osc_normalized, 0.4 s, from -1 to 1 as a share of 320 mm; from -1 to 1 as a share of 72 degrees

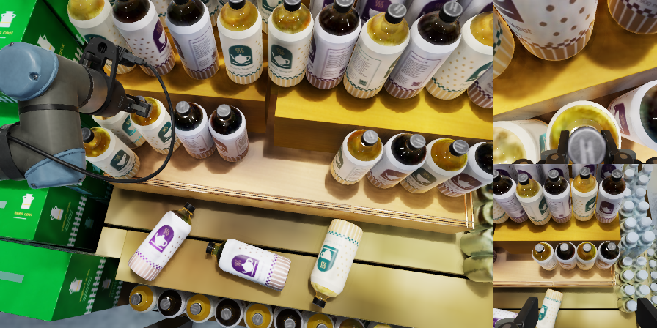R 380 -365 703, 48 1 -88, 0 -100 -2, 88. L 585 278 308, 36 -10 -93, -26 -97 0, 31. Camera 271 -47 953, 31 11 -95, 15 -99 -6

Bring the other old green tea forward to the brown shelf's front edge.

[0.000, 0.000, 0.000, 0.000, 0.000, 0.000, -1.00, -0.007, -0.001, 0.041, -0.001, 0.001, 0.001, 1.00]
